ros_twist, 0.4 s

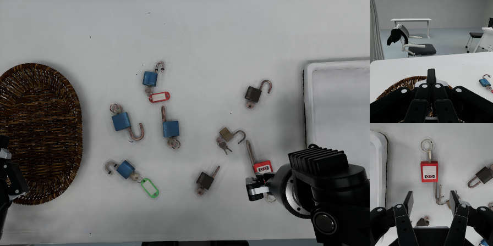R 285 -150 110, 10 3 -99, -23 97 0, 57. L 339 335 170, 98 -17 -7, -17 -99 0, 0. Camera 311 5 703, 12 2 -99, 1 -100 -2

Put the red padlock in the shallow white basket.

right_twist: {linear: {x: -0.005, y: -0.003, z: -0.033}, angular: {x: -0.01, y: 0.01, z: 0.00}}
right_gripper: {position: 0.058}
left_twist: {linear: {x: 0.001, y: 0.000, z: 0.001}, angular: {x: 0.00, y: 0.00, z: -0.01}}
left_gripper: {position: 0.000}
